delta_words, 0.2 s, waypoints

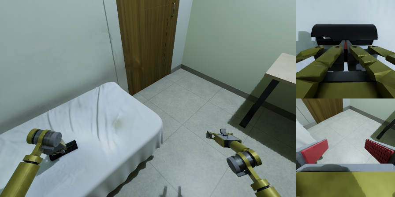R 428 782 516, 2 64 77, 100 -1 -2, 83. L -532 838 417, -18 94 28, 84 0 54, 0. Base. Camera 888, 0 68 73, 100 0 0

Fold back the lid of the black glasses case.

R tipaway 0 L left 8 up 10 away 17 tipaway 1 cw 5 open 13 B500500499
